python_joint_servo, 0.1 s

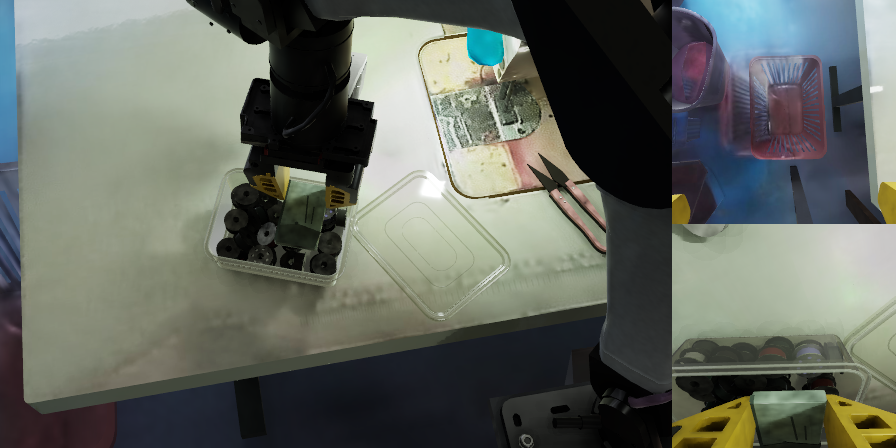R joints 39 109 74 -62 -10 59, 228 -91 55, -20 8 -98, -36 -93 0, 34. L joints 13 77 97 -84 6 12, 270 353 307, 43 -1 -90, -1 -100 0, 94. Camera -110 -56 717, 41 -7 -91, -18 -98 0
right.servo_j([0.673, 1.899, 1.298, -1.080, -0.180, 1.030])
right.gripper.move(0.034)
left.servo_j([0.225, 1.347, 1.688, -1.473, 0.103, 0.208])
left.gripper.move(0.094)

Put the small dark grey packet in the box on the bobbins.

right.servo_j([0.668, 1.927, 1.287, -1.049, -0.173, 1.016])
right.gripper.move(0.047)
